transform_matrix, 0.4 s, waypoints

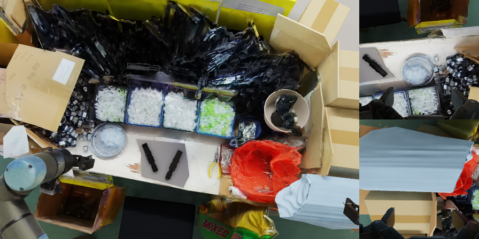R 368 -531 410, 46 1 -89, -1 100 1, 87. L 414 314 292, 29 -3 -96, 14 99 1, 88. Camera 309 -32 1293, 25 3 -97, 12 -99 0
right matrix: -0.887 -0.010 0.461 0.368 -0.006 1.000 0.009 -0.531 -0.461 0.005 -0.887 0.410; gripper: 0.087
left matrix: -0.947 0.141 0.289 0.414 0.140 0.990 -0.027 0.314 -0.290 0.015 -0.957 0.292; gripper: 0.088

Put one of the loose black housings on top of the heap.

left matrix: -0.959 0.234 0.163 0.438 0.233 0.972 -0.021 0.174 -0.163 0.018 -0.986 0.215
